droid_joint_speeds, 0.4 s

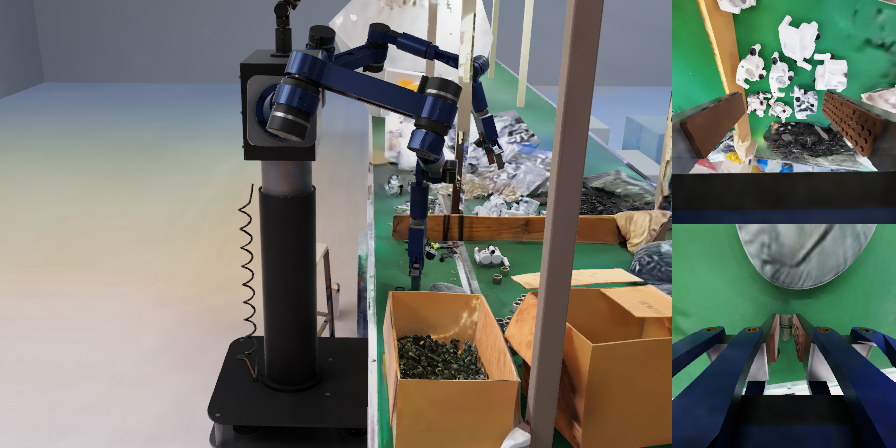R joints -18 80 -75 77 66 91, 317 -102 25, 0 0 -100, -20 -98 0, 14. L joints 8 28 -76 85 -57 -40, 613 435 216, 32 -2 -95, -18 98 -8, 74. Torso joints 89. Base. Camera 165 -1905 860, -3 94 -34, 100 4 0

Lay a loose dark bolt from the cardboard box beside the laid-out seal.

[-0.02, 0.01, 0.03, -0.01, -0.01, -0.01, 1.00, 0.00, 0.00, 0.00, 0.00, 0.00, 0.00, 0.00, 0.000, 0.000, 0.000, 0.000]
